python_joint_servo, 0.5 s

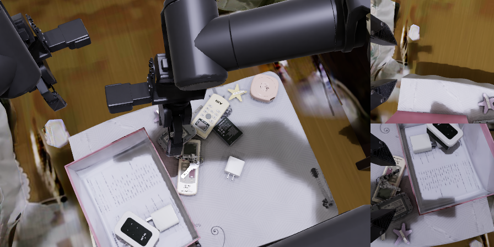R joints -88 -15 105 -90 -70 62 27, 373 32 139, -19 18 -96, 98 -7 -21, 72. L joints -91 34 -111 -77 28 48 -55, 537 249 153, -1 0 -100, -98 -19 1, 58. Camera 159 55 905, 29 -9 -95, -29 -96 0
right.servo_j([-1.542, -0.265, 1.836, -1.565, -1.215, 1.080, 0.463])
right.gripper.move(0.072)
left.servo_j([-1.583, 0.592, -1.939, -1.338, 0.492, 0.840, -0.965])
left.gripper.move(0.058)

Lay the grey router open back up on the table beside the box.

right.servo_j([-1.534, -0.189, 2.026, -1.334, -0.869, 0.764, 0.880])
left.gripper.move(0.059)
